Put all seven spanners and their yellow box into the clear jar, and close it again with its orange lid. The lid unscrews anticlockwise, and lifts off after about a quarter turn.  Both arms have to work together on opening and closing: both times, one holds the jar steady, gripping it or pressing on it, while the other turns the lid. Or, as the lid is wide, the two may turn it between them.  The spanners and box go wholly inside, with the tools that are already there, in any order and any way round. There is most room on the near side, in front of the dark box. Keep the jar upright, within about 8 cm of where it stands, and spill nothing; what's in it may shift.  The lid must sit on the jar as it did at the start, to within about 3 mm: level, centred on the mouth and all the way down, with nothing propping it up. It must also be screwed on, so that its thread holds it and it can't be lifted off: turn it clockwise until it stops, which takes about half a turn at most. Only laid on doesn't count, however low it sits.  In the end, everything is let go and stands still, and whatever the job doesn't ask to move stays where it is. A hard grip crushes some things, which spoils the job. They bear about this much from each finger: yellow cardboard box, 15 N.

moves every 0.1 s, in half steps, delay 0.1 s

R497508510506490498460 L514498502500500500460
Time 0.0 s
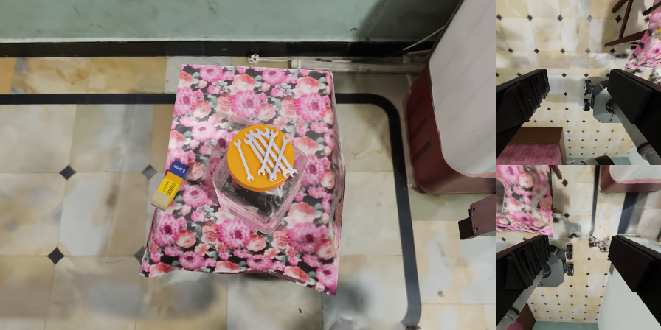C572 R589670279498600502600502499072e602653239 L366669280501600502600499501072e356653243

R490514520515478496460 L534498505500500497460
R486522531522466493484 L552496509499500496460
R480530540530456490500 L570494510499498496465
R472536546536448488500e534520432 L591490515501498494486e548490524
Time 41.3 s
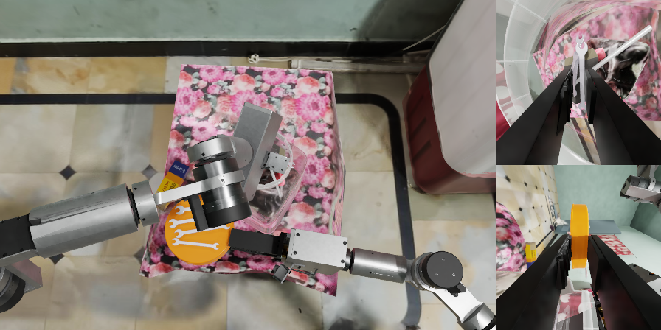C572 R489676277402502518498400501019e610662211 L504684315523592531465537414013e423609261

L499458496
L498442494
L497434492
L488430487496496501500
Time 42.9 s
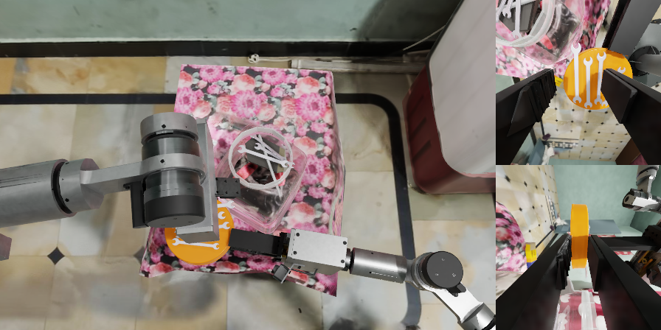C572 R489676277402502518498400501019e610662211 L480667289500600500509500400055e412601270

hold
hold
hold
L499504496500498500460
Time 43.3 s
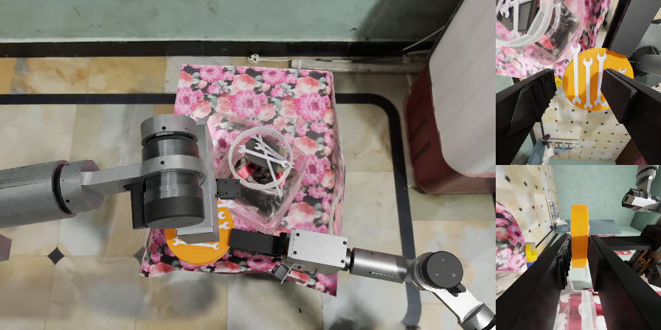C572 R489676277402502518498400501019e610662211 L480668289500600500509500400055e412601270

L497506490500498500460
L497510480500496500482
L495512474500494500494
L494516469
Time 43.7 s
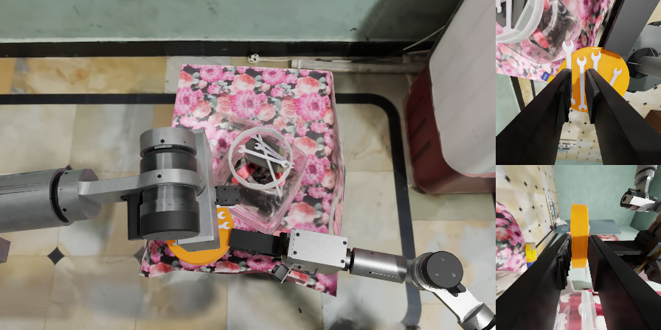C572 R489676277402502518498400501019e610662211 L479669285500600501512501401015e411603270

L496516471500496500500
L496516481
L496516488498498501500
L498512494
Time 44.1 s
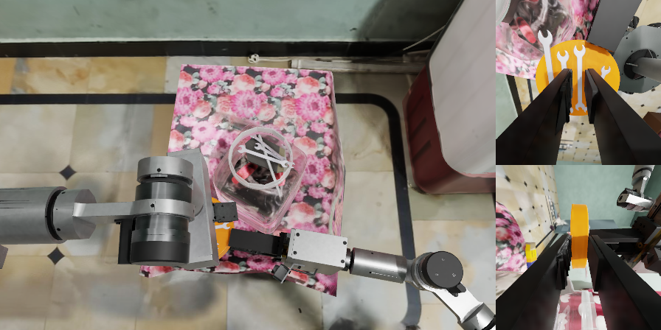C572 R489676277402502518498400501019e610662211 L478672281500600500515500401014e409606270

L500508497
L500504500
hold
hold
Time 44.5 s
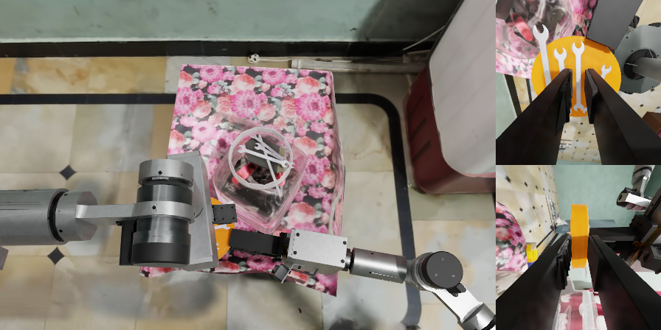C572 R489676277402502518498400502019e610662211 L478673280500600500515500401014e409607270

hold
L500500500500500500492
L500500500500500500492
hold
hold
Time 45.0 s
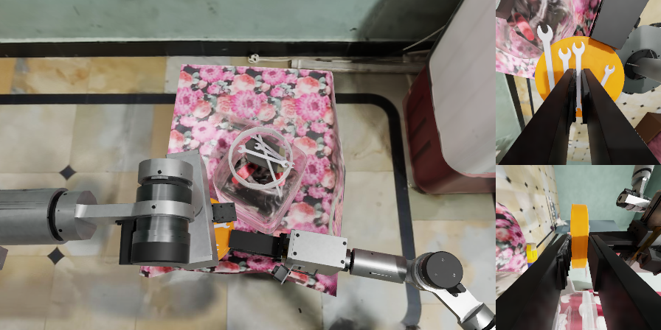C572 R489676276402502517498400501019e610662211 L478673281500600501516501401005e409606270

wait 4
L500498500
L500494500
L500482500
L500470500
L501472502
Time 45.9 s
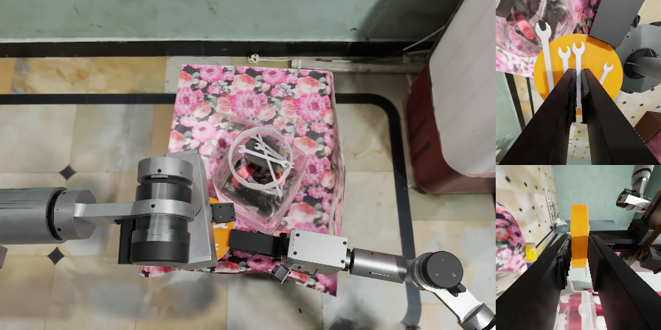C572 R489676276402502517498400501019e610662211 L477672281499600500515500401005e409606270

L503478500
L500488500
L500496500
hold
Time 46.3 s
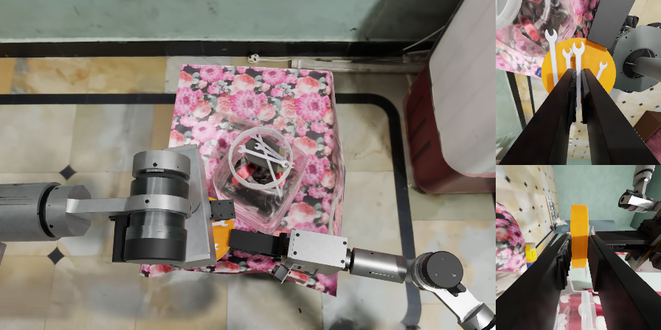C572 R489676276402502518498400501019e610662211 L478668281499600500515501401005e409603271

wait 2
L511492512505500494500
L521484524510500487500
L540474547520500477500
L556466568528498471500
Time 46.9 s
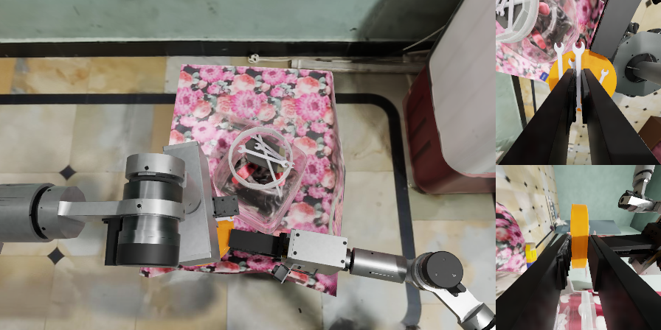C572 R489676276402502518498400501019e610662211 L482666284507600506515505401005e408603271

L564474579532498469500
L571488585534500465500
L567508583530500467500e485546494
L559524579527498472500e493554488
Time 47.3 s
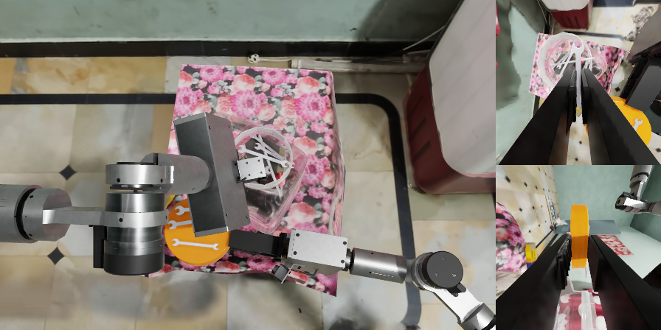C572 R489676276402502518498400501019e610662211 L497660302532590530520525405005e404606272

L542536553520502480500
L522544536516506488500
L503548520510510497500
L490546507508512504500
